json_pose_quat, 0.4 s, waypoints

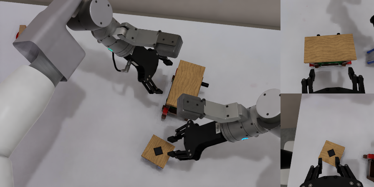R 377 -11 128, -23 69 -69, 97 12 -20, 28. L 544 36 133, -10 -63 -77, -99 17 -1, 72. Camera 188 36 993, 33 5 -94, 16 -99 0
{"right": {"position": [0.377, -0.011, 0.128], "rotation": [0.350, -0.637, -0.661, -0.185], "gripper": 0.028}, "left": {"position": [0.544, 0.036, 0.133], "rotation": [0.258, 0.605, -0.720, 0.222], "gripper": 0.072}}

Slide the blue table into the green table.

{"right": {"position": [0.364, -0.018, 0.121], "rotation": [0.496, -0.717, -0.433, -0.228], "gripper": 0.029}, "left": {"position": [0.547, 0.040, 0.132], "rotation": [0.257, 0.615, -0.712, 0.222]}}
